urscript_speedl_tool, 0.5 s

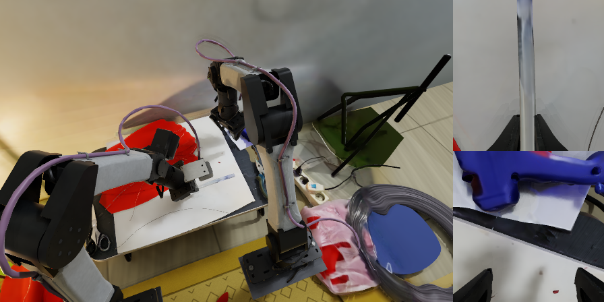R 13 625 557, 5 100 -1, 71 -4 -71, 62. L -94 660 363, 44 87 21, 36 4 -93, 10. Camera 693, 0 80 61, 100 -1 0

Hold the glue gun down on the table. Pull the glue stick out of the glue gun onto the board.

speedl(in_tool([-0.094, 0.051, 0.015, -0.01, -0.05, 0.21]), a=5) # right
rq_move(139) # right
speedl(in_tool([0.001, 0.001, 0.000, 0.01, 0.01, -0.01]), a=5) # left
rq_move(173) # left
